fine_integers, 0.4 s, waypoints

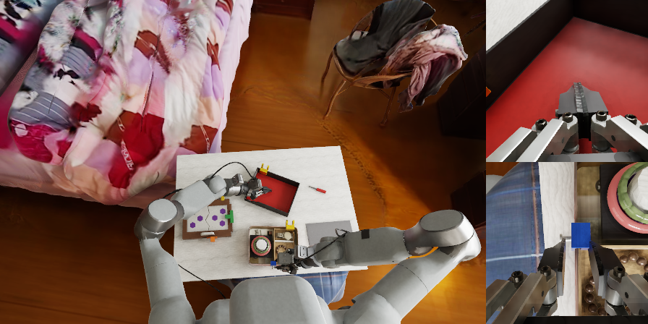R 229 -87 77, 5 50 -87, 100 -10 0, 24. L 557 -99 42, 11 -80 -59, -99 -12 -1, 0. Camera 49 49 1391, 44 -2 -90, -6 -100 -1
22923,-8718,7731,-20298,-18425,-5440,2355,55680,-9857,4216,17736,-15759,9116,0

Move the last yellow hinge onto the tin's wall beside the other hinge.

23117,-9570,11806,-20361,-18320,-5500,2338,55034,-9076,2876,17955,-15834,8759,0
